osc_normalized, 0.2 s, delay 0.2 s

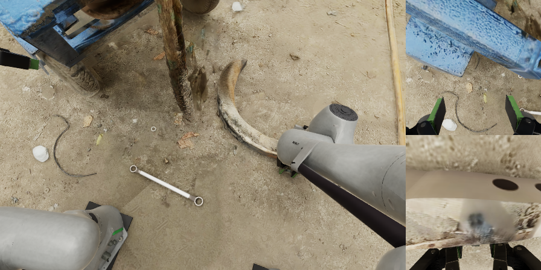R 395 -258 16, -28 0 -96, 1 -100 0, 41. L 348 521 391, 48 0 -88, 2 -100 1, 88. Camera 164 -6 838, 31 10 -95, 33 -95 0

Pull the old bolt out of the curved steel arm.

[0.001, -0.004, -0.001, 0.000, 0.000, 0.000, 0.07, 0.000, 0.000, 0.000, 0.000, 0.000, 0.000, -1.00]
